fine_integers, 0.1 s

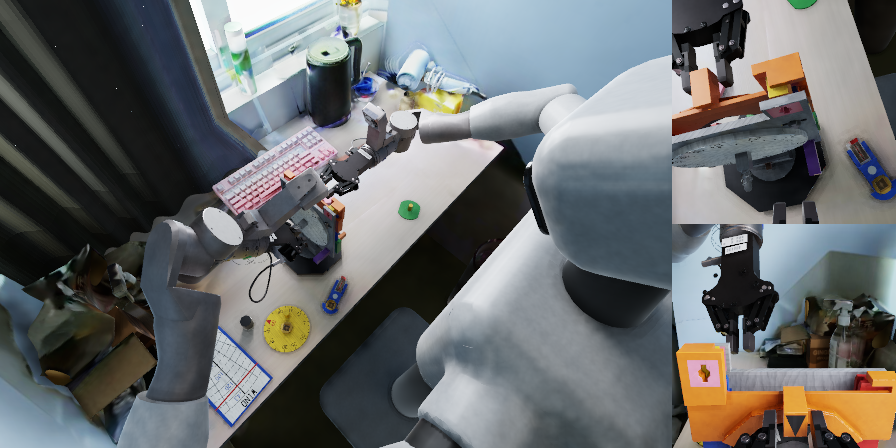R 432 -44 198, -2 100 2, 100 2 0, 24. L 375 80 212, 6 -60 -80, -97 14 -18, 11. Camera 91 256 798, 37 -36 -85, -69 -72 0
43238,-4405,19798,-11801,-12065,-11978,2388,37498,8045,21210,16995,-20826,7542,1114

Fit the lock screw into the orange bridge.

43330,-4859,19897,-11793,-12052,-12012,2324,37514,8050,21212,17013,-20814,7545,1115
